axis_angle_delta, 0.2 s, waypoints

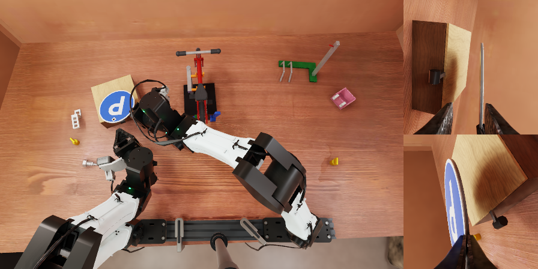R 360 251 131, 44 77 -47, -24 -40 -88, 4. L 288 284 121, 81 53 -23, 18 15 97, 28. Camera 60 23 786, 32 2 -95, -1 -100 -2

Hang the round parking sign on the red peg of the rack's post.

right position: 0.9 0.5 -0.9; rotation: -0.31 -0.06 0.95 1.5; gripper: 0.0
left position: -1.3 -1.3 -0.5; rotation: 0.43 -0.81 0.39 3.9; gripper: 2.8
